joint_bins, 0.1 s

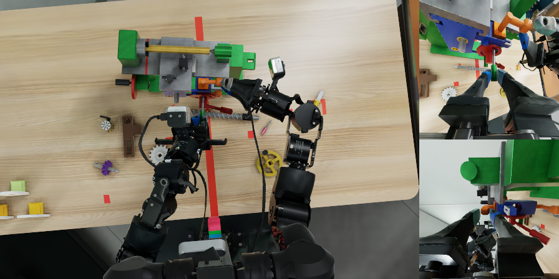R joints 28 2 18 58 84 6 -79, 398 -50 253, 47 88 0, -1 0 -100, 18. L joints -8 -6 27 111 -22 29 63, 328 6 210, 65 -35 -67, -12 -92 37, 11. Camera 175 0 1470, 8 -1 -100, -9 -100 0

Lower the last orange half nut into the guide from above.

128 128 128 128 128 128 128 0 126 128 127 126 127 128 129 0
